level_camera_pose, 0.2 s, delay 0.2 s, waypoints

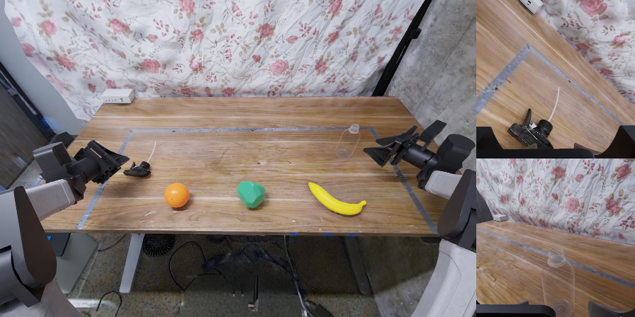R 443 530 547, -61 2 79, 79 5 61, 74. L -370 529 477, 9 38 92, 74 -64 20, 45. Camera 632, -1 73 68, 100 1 0
R611632387439502579579505561074 L408632369509538592574436520045

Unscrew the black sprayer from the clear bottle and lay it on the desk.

L408634370509538592574435519045
